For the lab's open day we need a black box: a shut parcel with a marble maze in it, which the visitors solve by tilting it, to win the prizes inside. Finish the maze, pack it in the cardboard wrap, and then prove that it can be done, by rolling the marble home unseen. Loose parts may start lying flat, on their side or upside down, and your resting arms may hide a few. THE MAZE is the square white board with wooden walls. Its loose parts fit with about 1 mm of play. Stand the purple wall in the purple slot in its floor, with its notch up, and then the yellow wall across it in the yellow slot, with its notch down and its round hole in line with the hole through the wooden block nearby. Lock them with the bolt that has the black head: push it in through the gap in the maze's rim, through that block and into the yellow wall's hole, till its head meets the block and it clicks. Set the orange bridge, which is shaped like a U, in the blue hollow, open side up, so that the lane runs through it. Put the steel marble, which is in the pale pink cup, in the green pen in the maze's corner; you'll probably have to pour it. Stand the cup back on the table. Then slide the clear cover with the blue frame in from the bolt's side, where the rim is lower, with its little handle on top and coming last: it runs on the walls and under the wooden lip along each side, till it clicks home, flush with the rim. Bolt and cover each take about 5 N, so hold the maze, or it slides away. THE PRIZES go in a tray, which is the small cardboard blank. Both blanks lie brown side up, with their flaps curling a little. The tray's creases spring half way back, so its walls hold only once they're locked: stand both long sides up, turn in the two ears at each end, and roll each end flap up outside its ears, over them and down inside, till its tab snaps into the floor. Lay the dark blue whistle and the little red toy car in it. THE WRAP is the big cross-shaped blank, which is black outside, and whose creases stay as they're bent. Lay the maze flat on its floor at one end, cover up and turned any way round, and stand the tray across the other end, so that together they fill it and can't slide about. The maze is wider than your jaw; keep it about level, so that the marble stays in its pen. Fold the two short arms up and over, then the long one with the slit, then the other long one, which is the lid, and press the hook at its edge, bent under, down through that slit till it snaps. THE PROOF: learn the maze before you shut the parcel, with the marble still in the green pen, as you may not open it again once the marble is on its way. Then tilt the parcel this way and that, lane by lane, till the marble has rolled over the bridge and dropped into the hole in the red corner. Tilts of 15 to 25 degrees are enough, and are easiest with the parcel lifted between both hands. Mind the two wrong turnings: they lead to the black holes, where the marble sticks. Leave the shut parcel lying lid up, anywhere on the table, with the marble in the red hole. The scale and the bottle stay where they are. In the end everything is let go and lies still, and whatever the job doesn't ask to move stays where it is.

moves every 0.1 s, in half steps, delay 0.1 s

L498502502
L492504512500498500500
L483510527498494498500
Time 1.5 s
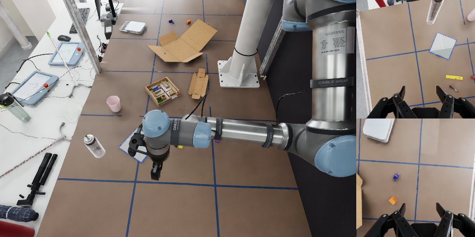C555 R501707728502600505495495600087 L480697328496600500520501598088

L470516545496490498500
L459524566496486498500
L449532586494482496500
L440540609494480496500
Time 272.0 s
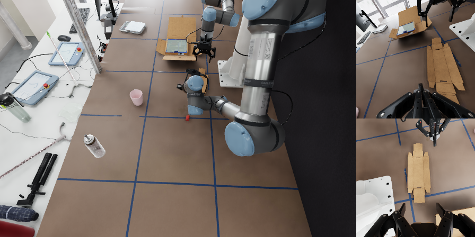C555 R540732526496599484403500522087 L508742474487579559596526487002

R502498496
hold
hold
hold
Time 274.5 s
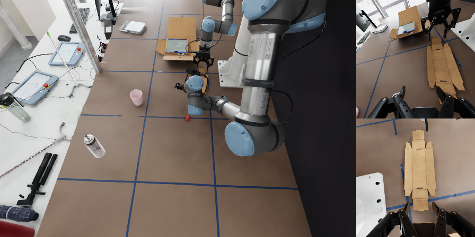C555 R540748526496598483403500522069 L508742474487579559596526487087

R500518502
R500518502
R500516502
R500514502
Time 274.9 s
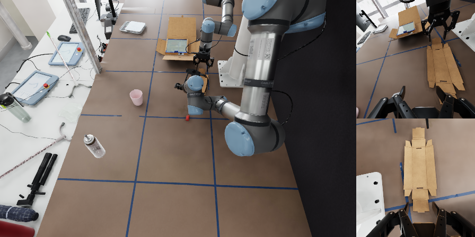C555 R540750526496598483403500522069 L508742474487579559596526487087

R500512502
R500510502
R500510502
R500510502
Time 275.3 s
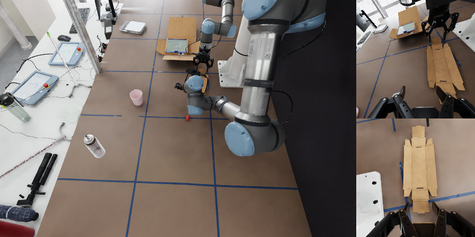C555 R540751526496598483403500522069 L508742474487579559596526487087

R500512502
R502512502
R502512502
R502512502
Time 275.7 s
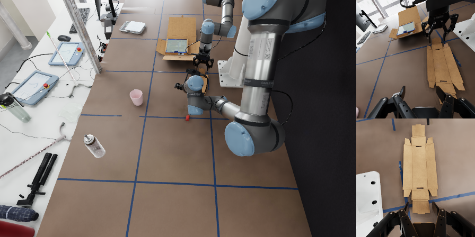C555 R540752526496598483403500522069 L508742474487579559596526487087

R500510502
R500510502
R500510502
R500508502
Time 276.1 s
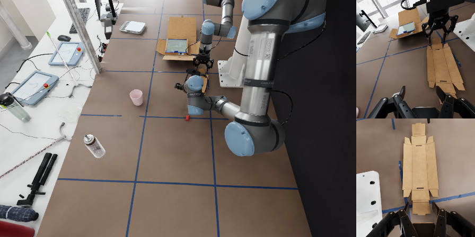C555 R540753526496598483403500522069 L508742474487579559596526487087

R500506502
R500504502
hold
hold
R500502502500500500460
